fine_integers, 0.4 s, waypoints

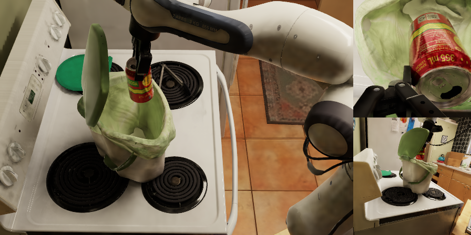R 511 274 320, 5 20 -98, -96 27 1, 65. Camera -252 527 1054, 59 -28 -76, -43 -90 0
51087,27413,31977,-17918,23775,2003,6503

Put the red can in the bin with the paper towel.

51968,29238,30710,-17795,23553,2004,6460
